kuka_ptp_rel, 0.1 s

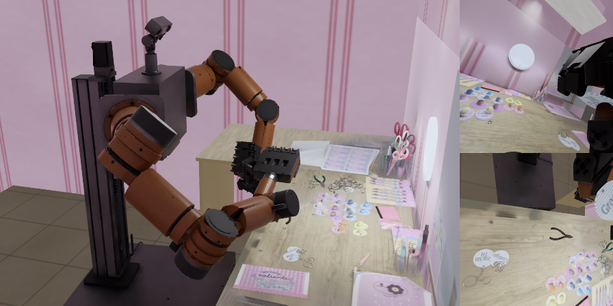R joints 140 -58 25 79 -145 -31 25, 466 -63 181, -14 43 -89, -73 -65 -20, 49, tips -95 -72 151, -108 -130 153, -78 -141 150, -37 -90 44, -19 -109 35. L joints -140 -89 -133 -52 -65 -95 91, 455 -67 196, 84 -54 -9, -15 -38 92, 0, tips -100 87 135, -84 94 132, -44 81 109, -37 91 42, -18 109 34. Torso joints 446. Base. Camera 583 -1639 856, -15 93 -34, 99 16 0

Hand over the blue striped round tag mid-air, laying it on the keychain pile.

R: PTP_REL {A1 0.00, A2 0.03, A3 0.00, A4 0.00, A5 0.00, A6 0.00, A7 0.10}
R: GRIP(61.7)
R: SET_index({index_x -2.7, index_y -3.5, index_z 1.0})
R: SET_middle({middle_x -4.4, middle_y -5.9, middle_z 0.7})
